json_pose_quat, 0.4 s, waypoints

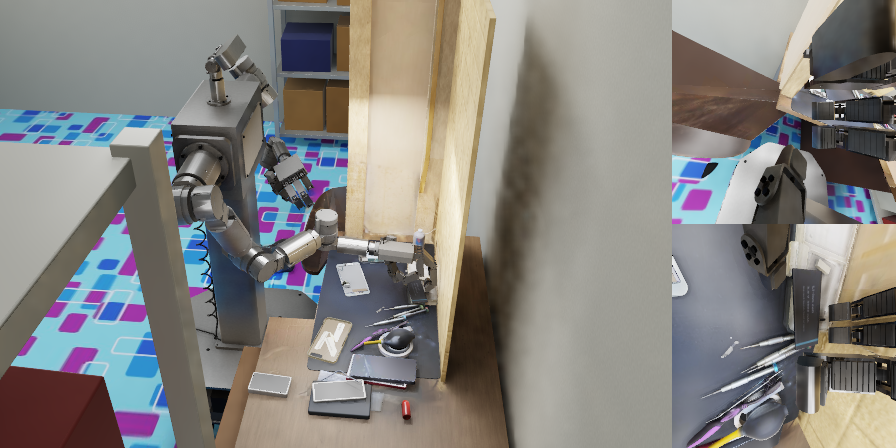R 564 -112 57, 15 -11 -98, -85 49 -18, 71, tips -60 -52 145, -79 -133 144, -55 -152 142, -6 -90 64. L 181 204 111, 22 -2 -98, 71 -68 17, 21, tips -57 92 118, -57 116 114, -34 141 123, -11 105 31. Camera 494 -1623 1291, -8 82 -56, 99 10 0
{"right": {"position": [0.564, -0.112, 0.057], "rotation": [0.039, -0.496, 0.864, -0.083], "gripper": 0.071, "thumb": [-0.060, -0.052, 0.145], "index": [-0.079, -0.133, 0.144], "middle": [-0.055, -0.152, 0.142], "ring": [-0.006, -0.090, 0.064]}, "left": {"position": [0.181, 0.204, 0.111], "rotation": [0.053, 0.912, 0.396, 0.098], "gripper": 0.021, "thumb": [-0.057, 0.092, 0.118], "index": [-0.057, 0.116, 0.114], "middle": [-0.034, 0.141, 0.123], "ring": [-0.011, 0.105, 0.031]}}

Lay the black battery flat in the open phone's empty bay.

{"right": {"position": [0.565, -0.111, 0.055], "rotation": [0.031, -0.493, 0.865, -0.090], "gripper": 0.072, "thumb": [-0.060, -0.053, 0.145], "index": [-0.078, -0.132, 0.144]}, "left": {"gripper": 0.022, "thumb": [-0.057, 0.093, 0.118], "index": [-0.057, 0.115, 0.114]}}
